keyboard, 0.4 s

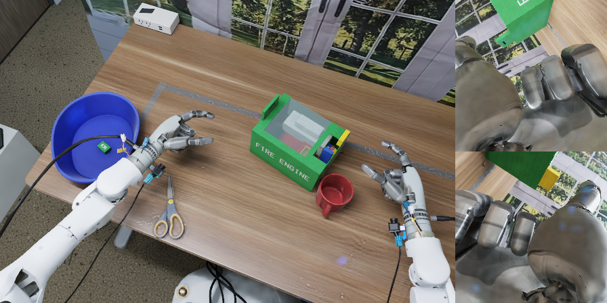R 364 881 428, -77 18 61, -64 -27 -72, 94, tips -70 -110 232, -70 -223 232, -23 -142 136, -2 -144 133, 17 -151 126. L -47 890 513, 98 19 -10, 1 43 90, 86, tips -88 117 220, -94 218 219, -45 148 126, -24 150 123, -4 157 116. Camera 1034, 0 89 46, 100 0 0

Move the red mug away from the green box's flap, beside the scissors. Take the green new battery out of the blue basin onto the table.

R> a13 f4 s12 k2 q6 l10 L> a45 r11 s13 i5 e5 j9 x10 thumb 1 4 1 index 2 -6 1
